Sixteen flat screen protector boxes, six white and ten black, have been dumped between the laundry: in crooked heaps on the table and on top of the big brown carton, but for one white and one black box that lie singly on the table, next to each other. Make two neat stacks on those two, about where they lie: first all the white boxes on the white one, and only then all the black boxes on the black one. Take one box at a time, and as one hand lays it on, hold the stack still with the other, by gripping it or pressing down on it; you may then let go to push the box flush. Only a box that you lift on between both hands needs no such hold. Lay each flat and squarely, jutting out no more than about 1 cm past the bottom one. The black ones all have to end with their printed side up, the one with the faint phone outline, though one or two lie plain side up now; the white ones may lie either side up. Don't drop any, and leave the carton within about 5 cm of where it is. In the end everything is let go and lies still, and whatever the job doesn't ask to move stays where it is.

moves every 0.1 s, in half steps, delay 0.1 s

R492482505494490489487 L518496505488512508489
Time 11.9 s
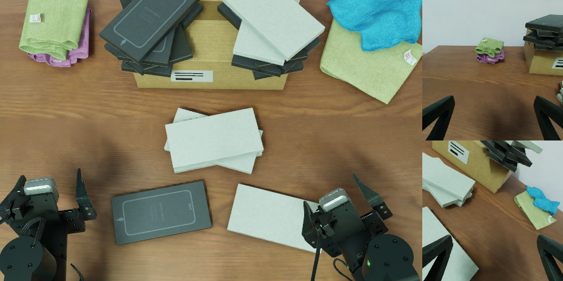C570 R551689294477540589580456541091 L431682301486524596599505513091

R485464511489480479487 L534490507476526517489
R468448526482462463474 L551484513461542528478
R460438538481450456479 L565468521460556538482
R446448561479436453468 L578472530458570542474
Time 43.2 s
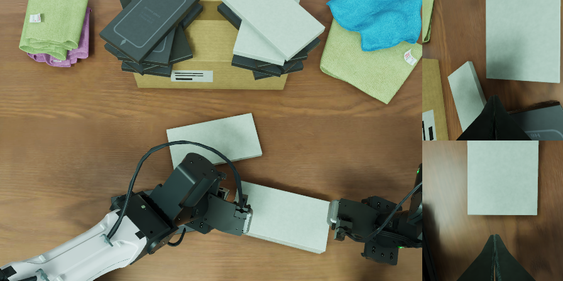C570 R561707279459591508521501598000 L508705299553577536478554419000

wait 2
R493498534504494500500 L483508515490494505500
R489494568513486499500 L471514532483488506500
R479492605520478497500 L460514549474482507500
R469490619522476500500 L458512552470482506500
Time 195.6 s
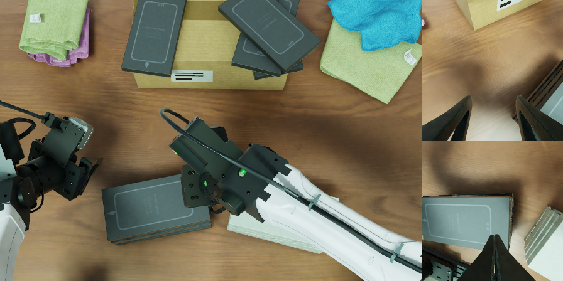C570 R494691298468593520594528520000 L443693317538572558587493451050

L491514574490390427495
L485518573491390424500
L480522569495394419495
L475522570498396416500
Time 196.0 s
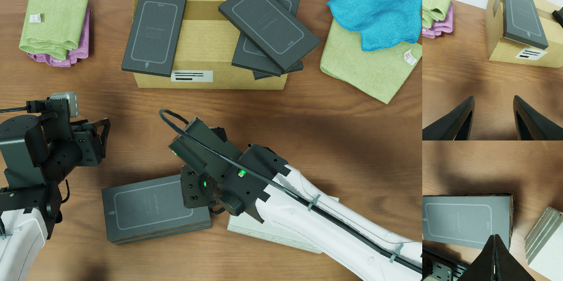C570 R494691298468593520594528520000 L446691331530555578592461492044

L472524566502400413500
L468524565507404410500
L466510571516408408500
L466498577523412406500
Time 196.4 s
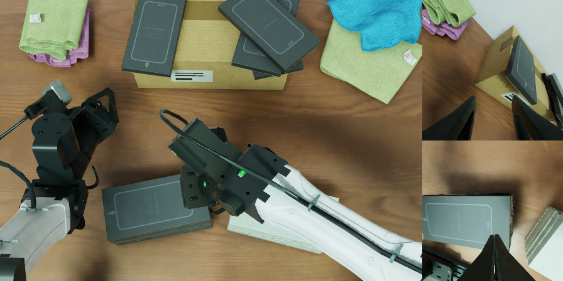C570 R494691298468593520594528520000 L448691343516536592563425518041

L464506570524420411500
L463504569529426415500
L462508565521440435500
L465514562511456455500
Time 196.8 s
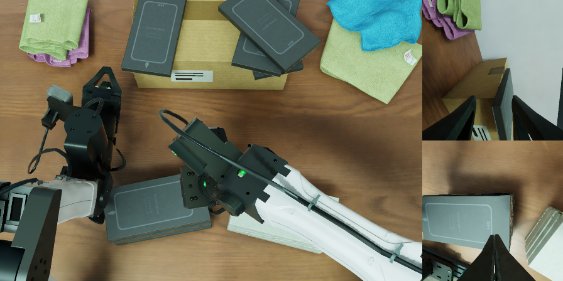C570 R494691298468593520594528520000 L448693353497521598518404521041

L468504556508470475500
L471498553507480488500
L475496537504484495500
L478498524503486499500
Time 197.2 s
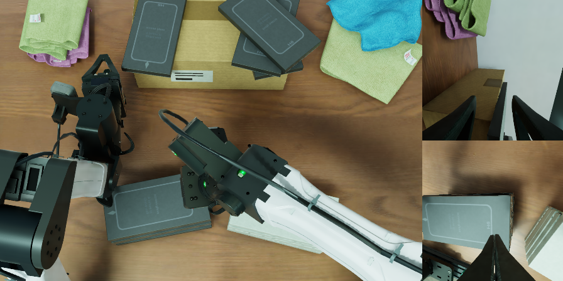C570 R494691298468593520594528520000 L448695360490519598501402519041

L477500515502488501500
L478502513501488503500
L478502513501488503500
L478500513501488503500
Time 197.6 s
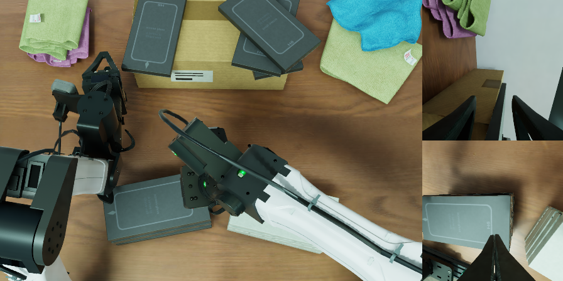C570 R494691298468593520594528520000 L447695361490519598500402519041

L479500509501490503500
L483500504499492502500
L489500502
L495500502
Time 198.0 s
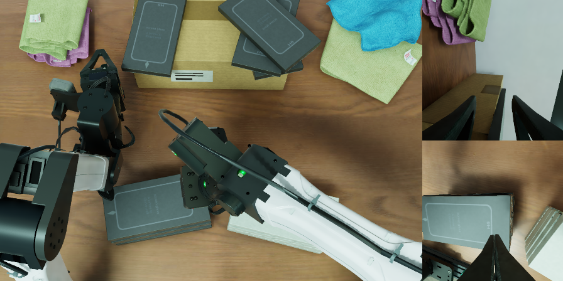C570 R494691298468593520594528520000 L446695363485518597500402518041

hold
hold
hold
hold
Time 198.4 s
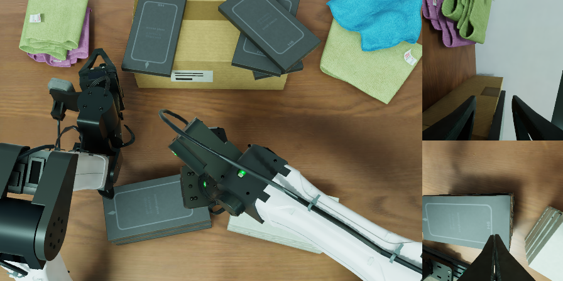C570 R494691298468593520594528520000 L445695363484518597500402518041

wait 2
L529500496502508501500
L558500495502516501500
L569500493500518500500
L575502490500518500500
L564500490500516500500
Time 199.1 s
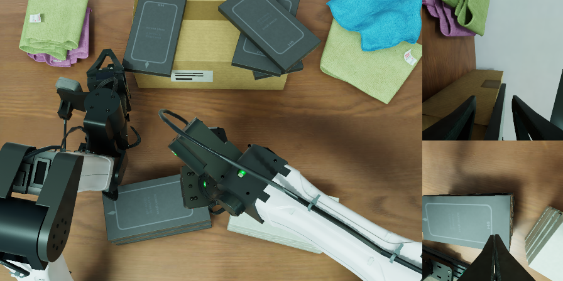C570 R494691298468593520594528520000 L450695363489518598501402518041

L556500489500514500500
L547502490500512500500
L542500492500512500500
L531500493500508500500
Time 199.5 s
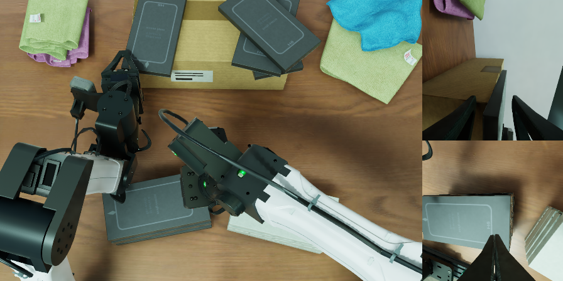C570 R494691298468593520594528520000 L457695362494518598502402518041

L522500493500506500500
L517500496
L515500495
L511484494502504501475
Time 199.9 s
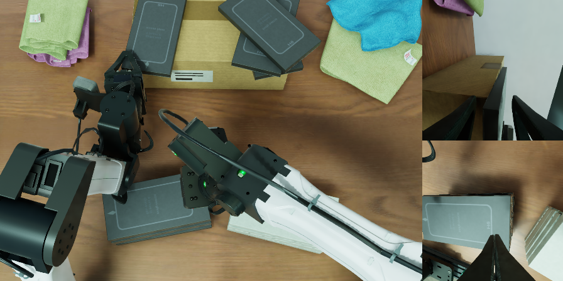C570 R494691298468593520594528520000 L458695362495518598502402518041

L505468491503504499475
L505452498505502498487
L507436503509502499500
L507436505510502497482
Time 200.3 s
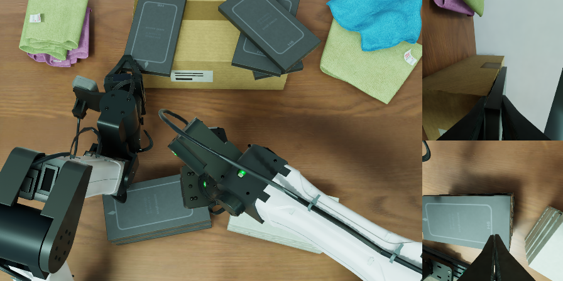C570 R494691298468593520594528520000 L458693361495520598503402520017

L507438505507502498483
L505462498502502501487
L505464498504502500488
L504454495506502500488
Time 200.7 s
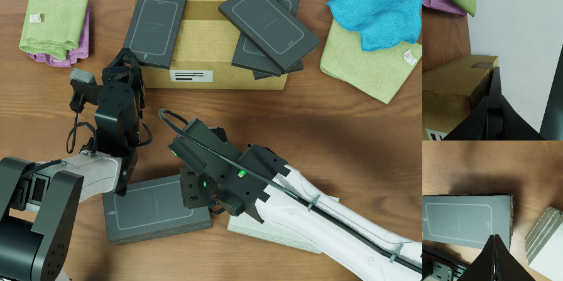C570 R494691298468593520594528520000 L459689362495519598502402520013

L504440495511502500490
L496420494511506500490
L488406493512508502490
L458398475503522508490
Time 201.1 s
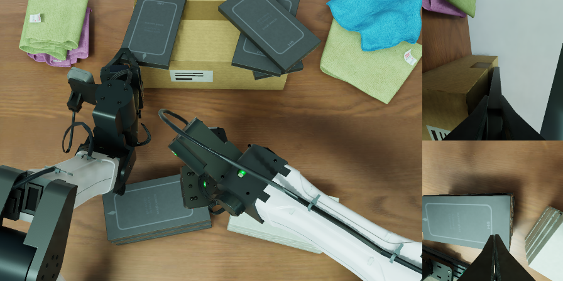C570 R494691298468593520594528520000 L458686361495522598504402522013

L426402459493534512490
R505536498495500496500 L405392440489546517490
R509574493494500493500 L414384428492556521490
R511584494494500493500 L438394410494570526490
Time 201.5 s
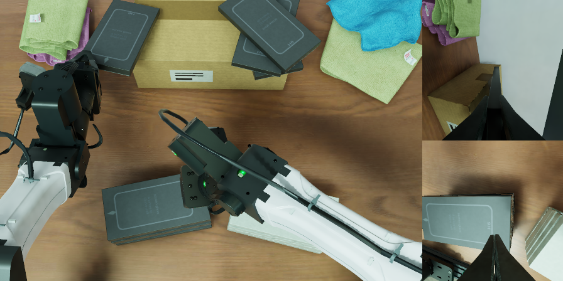C570 R494692298467592521593529521000 L440677353501537593511407536012

R517582489491502490500 L458408394497580529490
R511556494494502493500 L493442373503592527490
R508540497 L522464365509602521490
R508538495497500497500 L544486365516602504490
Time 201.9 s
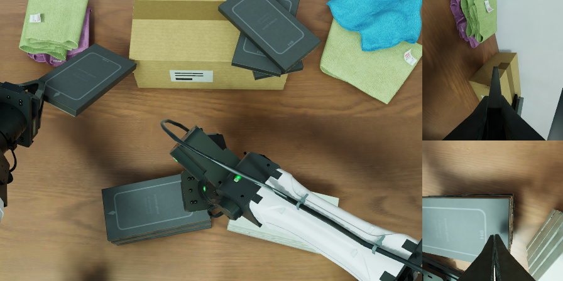C570 R494699298467592520594528520000 L426673333524555580528417548012

R508538495 L548494375525596490490
R511538494496500494500 L546496393533580481490
R510536495496500494500 L536502411541566477490
R510536495496502494500 L544512425552558482490
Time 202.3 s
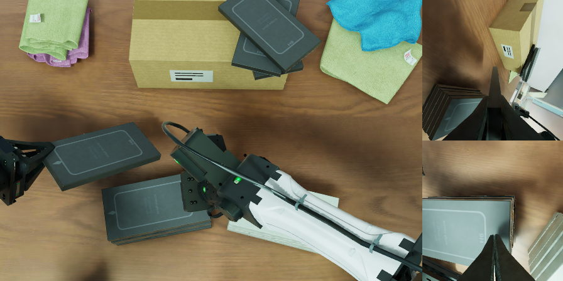C570 R493700298466592521593529521000 L432680308562555556530417547012

R509536493496500494500 L551526430560556489490
R509532493495500496500 L560532440561550498490
R509530493495500496500 L560534446559546502490
R511528494496500494500 L539516472549528506490
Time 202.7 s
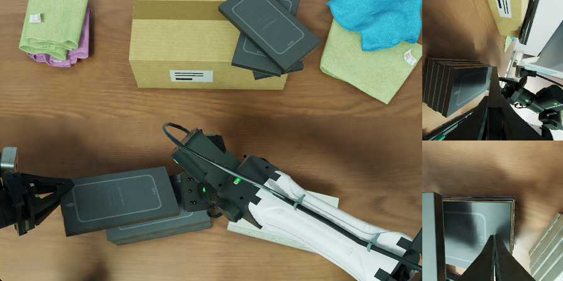C570 R493701299466591522593530521000 L440685296582538542529408527012

R511528494494502493500 L522504487535514505490
R508524495496502494500 L510496497523504502490
R508520495 L509496499513500499490
R508518495 L509496499508498497490
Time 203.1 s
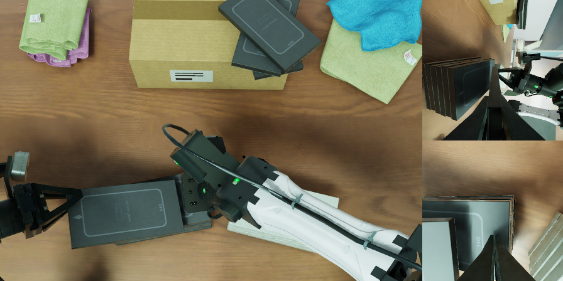C570 R493703298467592521594529520000 L443687293585535539535407509012

R506514496 L511496500505498493490
R506512496 L506494500502496494490
R506512496 L504494501
R505510498 L502496501
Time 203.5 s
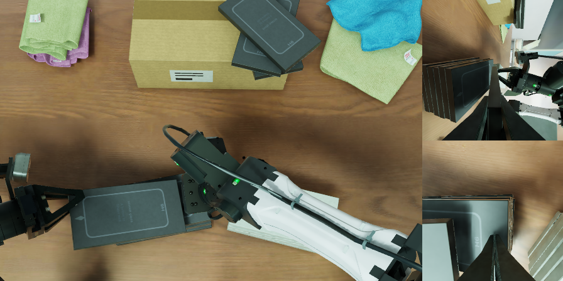C570 R494703298467592521594529520000 L444687293586533540533406507013

R503510497
R503510497
R503508497
R503508497
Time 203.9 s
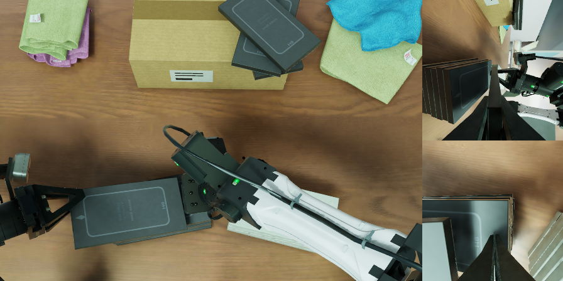C570 R494704298467592521594529520000 L444687293585532541532406507013

R503508497
R503508497
R503508497
R503508497
R503508497 L505502519502498501490
R503508497 L513502539504496501490
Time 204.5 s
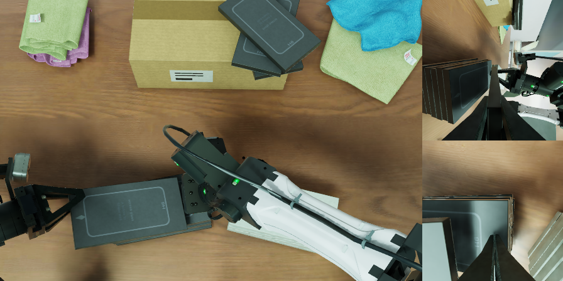C570 R494704298467592521594529520000 L444687294585532541533406506013

R503508497 L513504533500498500490
R503508497 L513502516490500492490
R503508497 L508508507490500492490
R503508497 L506514511495502496490
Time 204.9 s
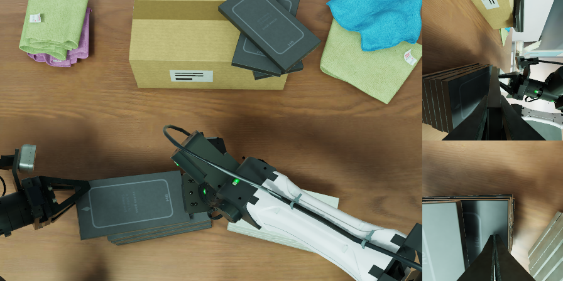C570 R494704298467592521594529520000 L446687297585534541535406505013

R503508497 L506518513497504497490
R503508497 L508520514495504496490
R503508497 L508520512495504496490
R503508497 L508518512493504495490
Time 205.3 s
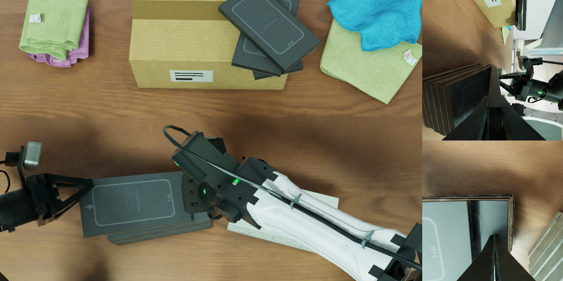C570 R494704298467592521594529520000 L446689299586534539536407504013

R503508497 L508516507495504496514
R503508497 L505512504497504497509
R503508497 L496518499500498500513
R503508497 L488526493502494501505
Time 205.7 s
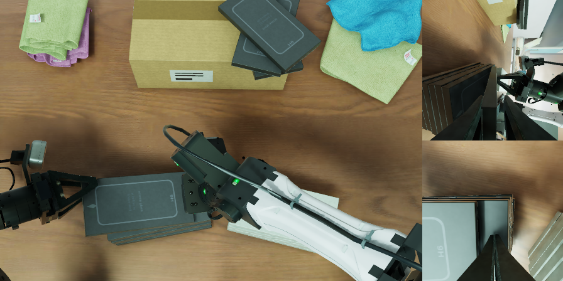C570 R494704298467592521594529520000 L448691299587534537534406506024

R503508497 L485540494502496501514
R503508497 L484550498503498503511
R503508497 L487558499503500503506
R503508497 L490556498
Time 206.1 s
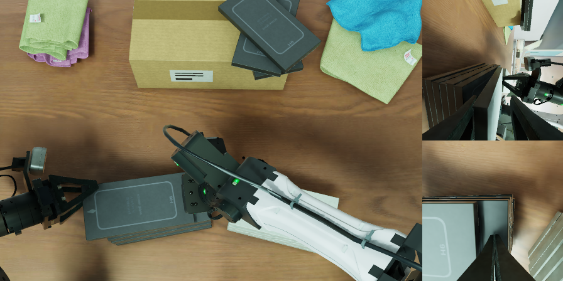C570 R494704298467592521594529520000 L446696298586533539534406506038

R503508497 L496552494497502501518
R503508497 L499548491494502498518
R503508497 L490530498497502501509
R503508497 L480514507
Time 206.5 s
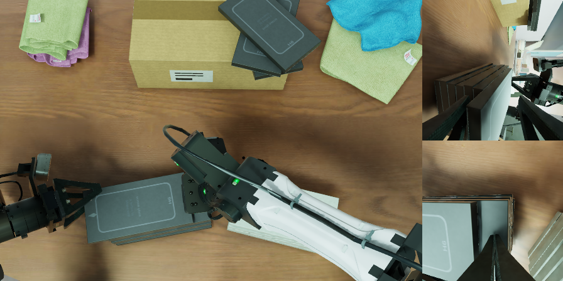C570 R494704298467592521594529520000 L446703298586532539532406508056

R503508497 L456504502504504506500
R503508497 L435502496503504508500
R500488506502500501500 L426510491508506512500
R496468516507500505500 L432516489511510515500
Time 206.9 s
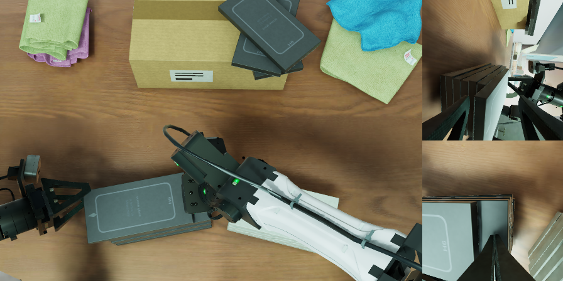C570 R494704298467592521594529520000 L440701297586531541528405513056

R497452514505500504500 L453518488512512513500
R498436510 L471518491510512513500
R494418510507500505500 L478514485522530526500
R487398516510500508500 L475510482534546539500
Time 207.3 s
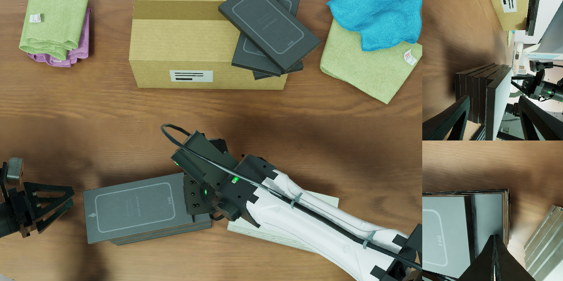C570 R496703296471594517595526519000 L434701296586532540531405509056

R482398523513500511500 L477514481545558550500
R482406523514500514500 L489516479550564554500
R488428521514500514500 L494516476552566554500
R489442517513500511500 L495514479554568555500
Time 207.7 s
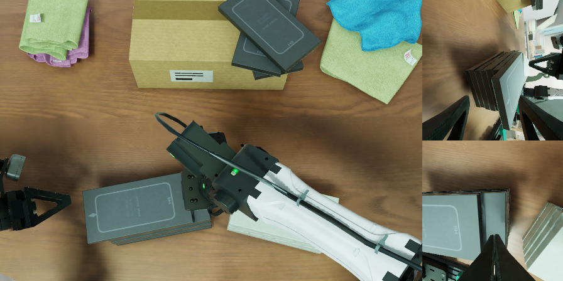C570 R495696297472594517595525519000 L433702294587542527547414483056

R489448517513500511500 L497518475549566551500
R489450517511500511500 L501520468544566547500
R491450518511500511500 L498518471546566548500
R492450516511500511500 L495516474547566550500
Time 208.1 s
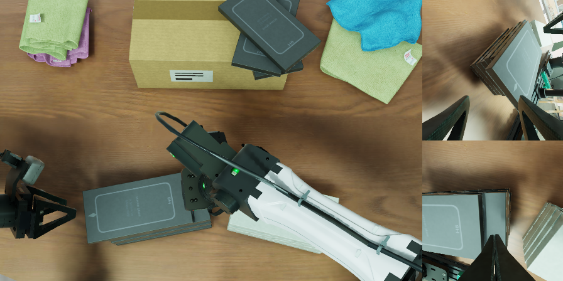C570 R495695297472594517595525519000 L434702292581557513555434448056

R490452515511500511500 L492516477547566550505
R490452515511500511500 L491514479543564549505
R490458513510500508500 L493514480543564549500
R495472509507500505500 L496514483543566549500
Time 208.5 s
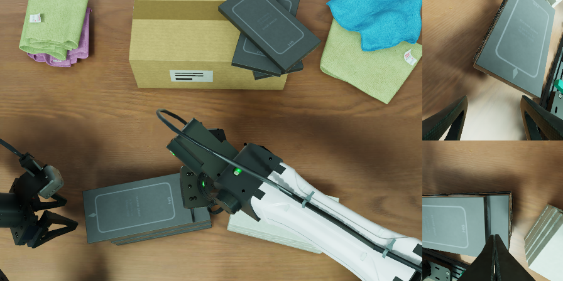C570 R494692298469593519594527519000 L435702290567574508548465420061

R500490504 L501514485543564549500
L505514487540562547500
L500512489526544534500
L492510493512526520500
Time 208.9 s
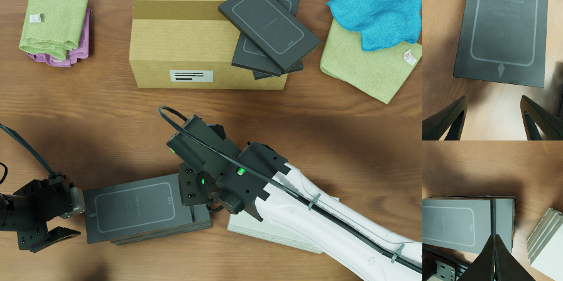C570 R493689298467592521594529520000 L438702287549586509524497403061

L489512496502514511500
L493510497501510509500
L492510499500508506500
L494508500500506506500
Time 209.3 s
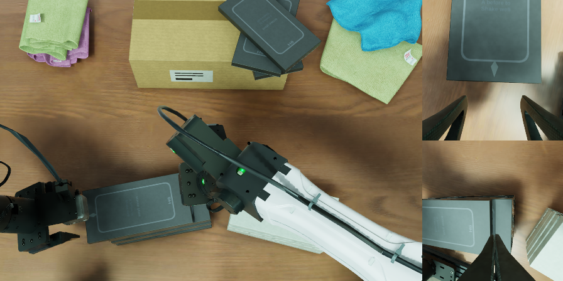C570 R493689299467592521594528520000 L437703287547588508520498402061

L494506500500504504500
L496506500
L498504499
hold
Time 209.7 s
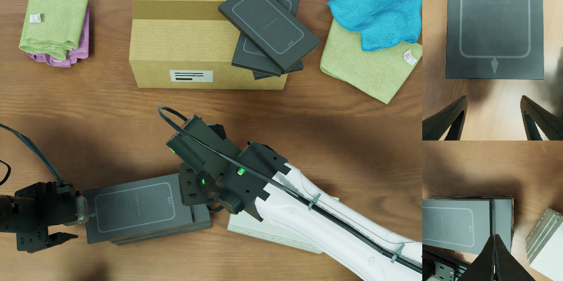C570 R494689299468592521594528520000 L437703287545589508518500402061

hold
hold
L508502501499498497500
L516502502497496497500
L520500503497494497500
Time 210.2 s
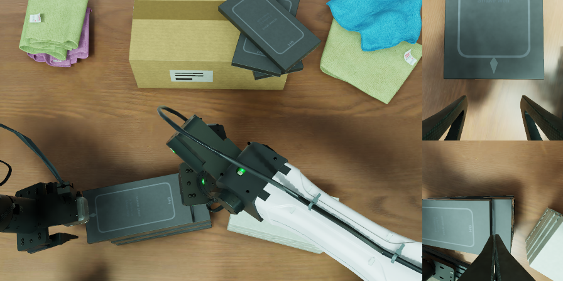C570 R494689299468592521594528520000 L437704287545589507517499401061

L521498506497492497500
L527494508499490497500
L534492511500488496500
L526490510501488496500
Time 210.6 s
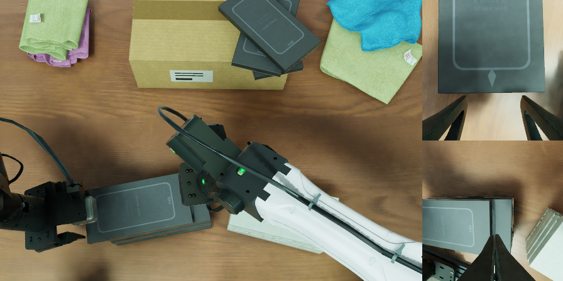C570 R494689299468592521594528520000 L440705287545589505516498401061

L526490510500488496500
L526490510501492496500
L527490508501492496500
L525490508501492496500
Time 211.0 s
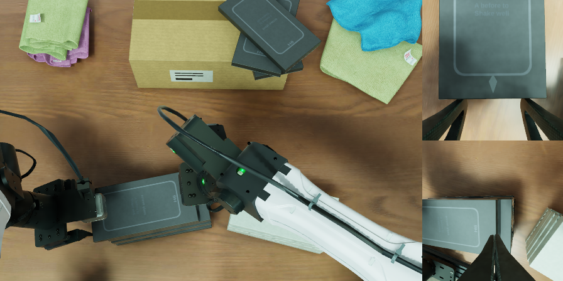C570 R494689299468592521594528520000 L444705288545589506517498402061

L522488509502494494500
L522488509502496494500
L522488509503496497500
L522488511503496497500
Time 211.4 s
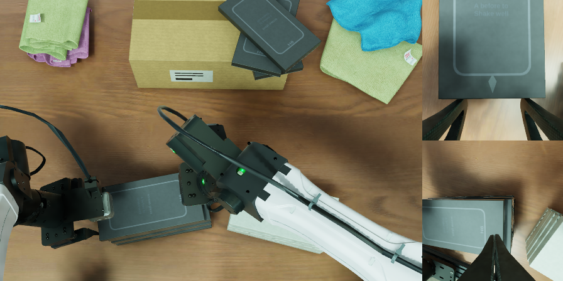C570 R494689299468592521594528520000 L447705289544589505516498401061

L516488508503494497500
L510490506501494496500
L507490505503494497500
L506490507504494495500
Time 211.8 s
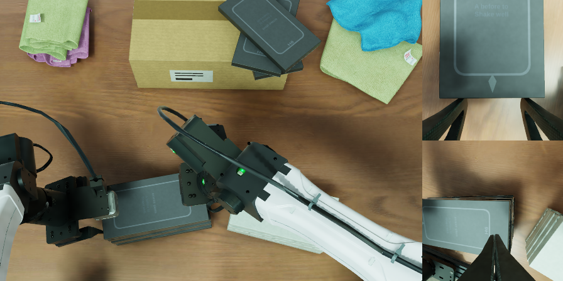C570 R494689299468592521594528520000 L448704289544590505516498401061

L505490504504494495500
L505490504503496497500
L505492504501496496500
L503494503
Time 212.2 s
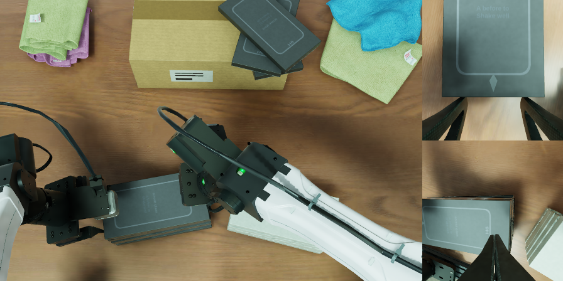C570 R494690299468592521594528520000 L449704289545589507517499402061

L503496503
L501496503
hold
hold
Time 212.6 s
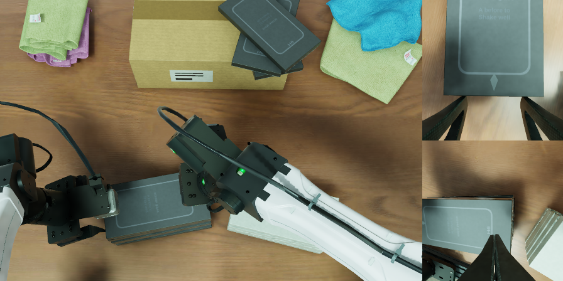C570 R494690299468592521594528520000 L449703289546589507518498402061

hold
hold
hold
L499498504
L499498504
L499498504
L499498504
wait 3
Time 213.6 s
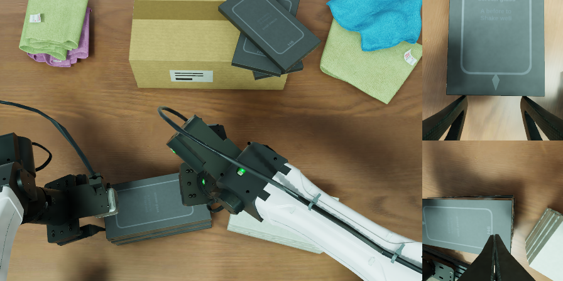C570 R494690299468592521594528520000 L449703290546589508518499402061

hold
R524506520502510511500 L490494503502498501500
R551512541504522523500 L480486507
R576504570508534540514 L475486503
R582494581511538549505 L475492497
R589490586512538558500 L479492492
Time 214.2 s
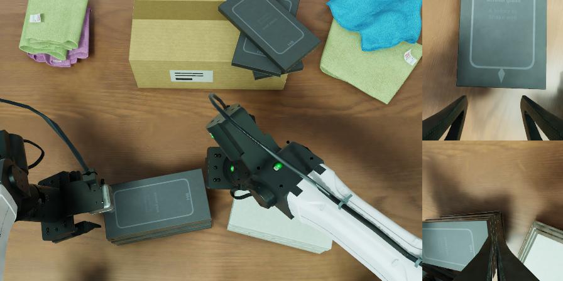C570 R505691309460585534591540507005 L447701291545589509521500402061

R590490584512536563500 L479488492
R589500580509534566511 L484476496504506501500
R587504574506530567511 L490470498506506502500
R588502571505524571512 L506462502506506500480
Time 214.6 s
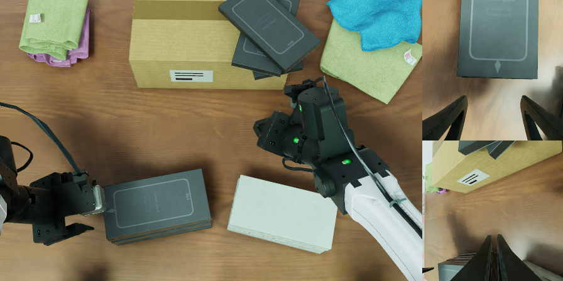C570 R525689328449563558574567493008 L445698290546588508520499402061

R588504571506520573507 L518458503505506498480
R589506569506516573510 L530454505505504498460
R586504565506512573508 L538454506504502495469
R588498571507506571511 L539460504502498494475
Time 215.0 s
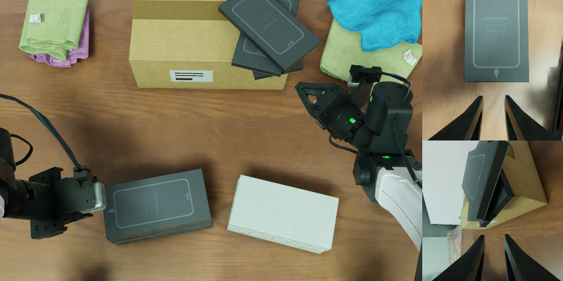C570 R545686344445532577547588496022 L447691290547588508517500401018

R590492578507502569507 L535466503500496494489
R577494577505498564510 L528484500498496493500
R564494574505496558507 L522498498498496495500
R515508561495492545500 L516504498
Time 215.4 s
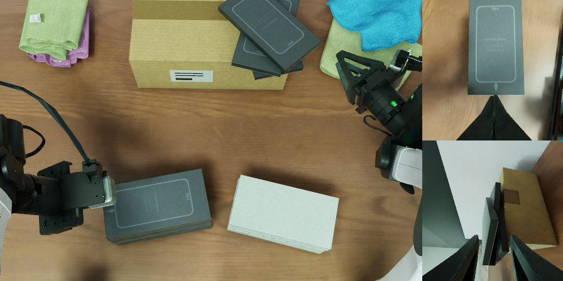C570 R565683360446501584516598509036 L453687291549587508517500401000

R476518555490490532500 L514504497
R457510545492490521500 L508504497
R452502541498490512500 L506504496
R465504529497494507500 L503504497
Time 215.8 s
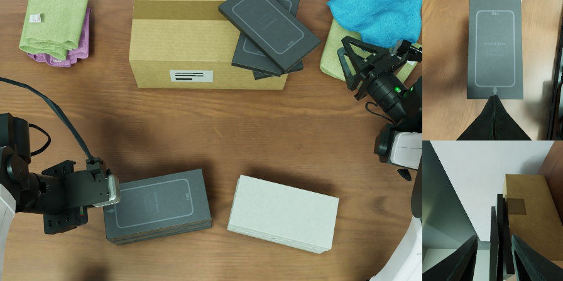C570 R564685365444498583503600505036 L454687291549587508518499402000

R479506520 L503504497
R488508515 L503504497
R488508515 L503504497
R486508514 L504504495
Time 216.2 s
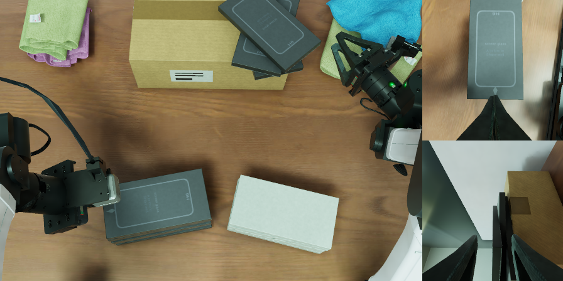C570 R562685367443497582502600505036 L454687291550586508518499402000

R486508514 L502504494
R487508510 L502504494
R493506506 L500504494
R499502504 L501502496
